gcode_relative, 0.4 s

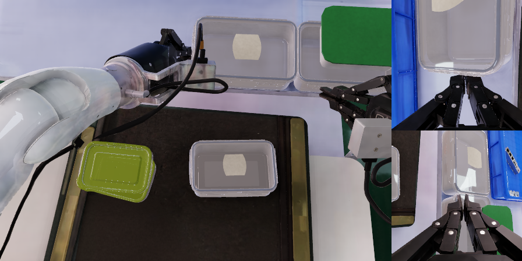R 576 -160 430, 58 59 -56, 68 2 73, 0. L 681 74 347, 68 -34 -66, -70 -3 -71, 0. Camera 228 20 1060, 38 4 -92, 10 -100 0

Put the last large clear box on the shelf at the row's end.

T1 G91 G1 X-1.1 Y-0.8 Z-9.0
T2 G91 G1 X-45.1 Y20.1 Z35.2 A-3.0 B5.2 C-2.0 S0.0
